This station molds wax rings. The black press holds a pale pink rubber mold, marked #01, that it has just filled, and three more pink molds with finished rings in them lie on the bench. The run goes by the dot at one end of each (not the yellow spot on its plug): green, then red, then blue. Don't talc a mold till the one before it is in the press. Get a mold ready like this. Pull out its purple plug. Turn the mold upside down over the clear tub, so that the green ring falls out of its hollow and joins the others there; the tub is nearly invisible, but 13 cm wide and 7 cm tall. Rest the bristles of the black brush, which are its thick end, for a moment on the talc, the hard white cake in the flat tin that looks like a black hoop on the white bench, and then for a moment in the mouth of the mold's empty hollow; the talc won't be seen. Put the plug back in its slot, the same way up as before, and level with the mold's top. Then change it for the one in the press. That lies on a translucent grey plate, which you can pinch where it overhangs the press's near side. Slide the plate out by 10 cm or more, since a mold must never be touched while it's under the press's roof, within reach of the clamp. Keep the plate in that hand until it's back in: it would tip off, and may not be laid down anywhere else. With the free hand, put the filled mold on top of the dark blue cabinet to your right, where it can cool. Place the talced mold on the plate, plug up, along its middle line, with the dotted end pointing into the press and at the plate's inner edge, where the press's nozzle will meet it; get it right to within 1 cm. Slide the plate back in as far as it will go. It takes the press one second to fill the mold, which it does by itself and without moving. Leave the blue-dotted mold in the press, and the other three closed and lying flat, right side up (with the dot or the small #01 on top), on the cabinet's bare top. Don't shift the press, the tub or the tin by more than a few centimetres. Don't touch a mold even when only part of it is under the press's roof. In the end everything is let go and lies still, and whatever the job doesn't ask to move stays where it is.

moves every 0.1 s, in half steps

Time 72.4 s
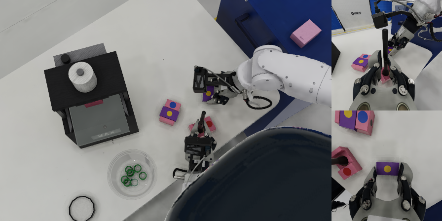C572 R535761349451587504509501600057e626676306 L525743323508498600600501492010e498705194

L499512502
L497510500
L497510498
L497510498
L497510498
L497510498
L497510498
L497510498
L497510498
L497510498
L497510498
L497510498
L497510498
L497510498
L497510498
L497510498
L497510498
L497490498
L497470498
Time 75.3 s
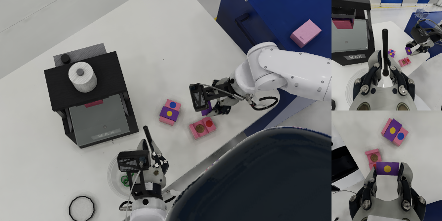C572 R530747331453587487473500596057e628671308 L487715300497526596599486507010e476700162

R474522409500452500490 L378468438477482484491
R481548442499470502490 L375474443469478481491
R494552475498488499490 L373480454463474476491
R497540490 L370482465461468472491
R501520498 L379488479461464472491
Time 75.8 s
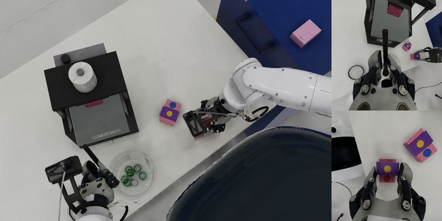C572 R527756321456587478456500590057e623677307 L456714286487561578588471538010e465695161

R501508498 L388496491459462471491
Re499486512 L401502504458462470491
Re499484514 L406506510458462470491
R503500502 L411514514458464470491
L412520512456462468491
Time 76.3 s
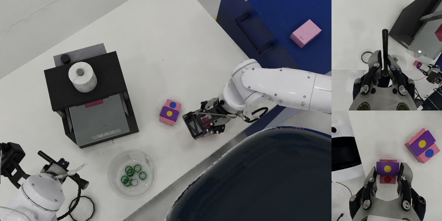C572 R527757321456587478455500589057e623675308 L434719285491591541558471576010e450687185

L423548511462466473491
L421574504466472481491
L460594502478484486491
Re500486510 L480596502488492493491
Re500486510 L497598500495496496491e519516518
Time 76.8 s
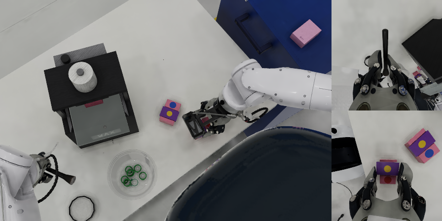C572 R527757321456587478456501590057e623674309 L421740286498598521540482590010e447680199

R504500501 L501598498e523520510
L499596494
L506594499
L504570501
L504546498
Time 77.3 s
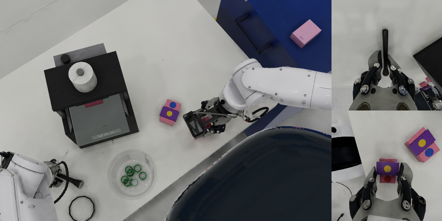C572 R527757321456587478456500590057e623674310 L421761285499598520540482590010e452685202

L502518501500500500523
Re498490509 L500504503500500500523
Re498490509 L499498504500500500518
L498498503
hold
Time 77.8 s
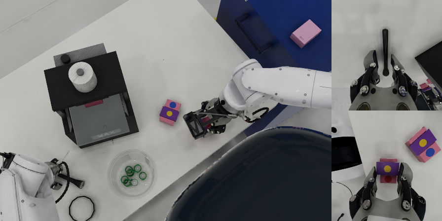C572 R527757321456587478456501590057e623672311 L421763285499598519539483590032e453685203

hold
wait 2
R502502504 L502472501503502500500
R507504508 L503448500
R507512508 L521416489521500493500
R505516504 L543394478538502484500
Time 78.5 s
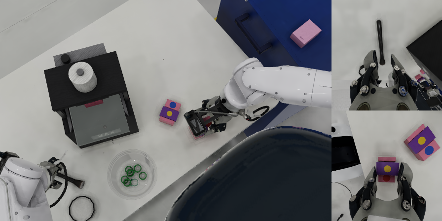C572 R528758322456587478456500590057e623672311 L425750285504595530539471587032e452687194

R501518498 L559402457551504477500
R501518496 L571414451561502474500
R502512497 L572432460562500472500
R504510498 L570438476561502471500
R505510496e497492508 L566448503562502470500
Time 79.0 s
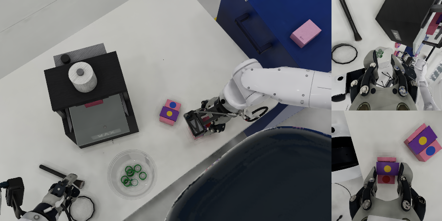C572 R527759323455587478456500590057e622673311 L443728279527561575528421554032e466697167

R505510496e495490509 L561458522562500470500
R510510497 L560468547561500467500
R510510497 L556474561560502466500
R510510497 L546480558549502473500
R510510497 L535486550540500478500
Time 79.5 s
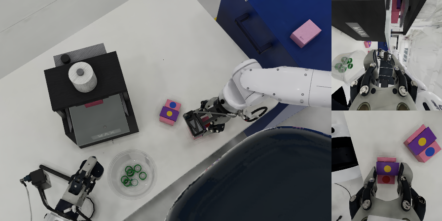C572 R527759322455587478456500590057e622672312 L457719290538510592507401508032e482704172

R510510497 L519492528521500489500
R508510496 L508502509
R508510496
R510510497
R510510497
R508510496
R508510496
R510510497
R510510497
R508510496
R508510496
R510510497
R510510497
R508482496
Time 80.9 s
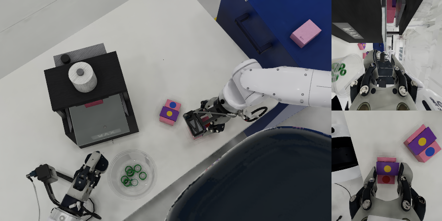C572 R527759322455587478456500590057e622672312 L459718294538500592502400499032e484705176

R508456496
R496460502
R492480504
R497510500
R497528500
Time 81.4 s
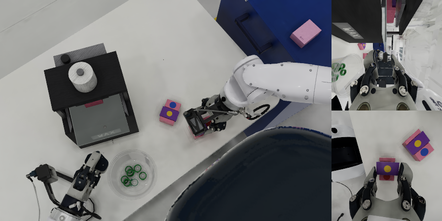C572 R527755322456587478456500590057e623669313 L459718294538500592502400499032e484705176

R501524498
R501510496
hold
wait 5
R504504501
R509506502
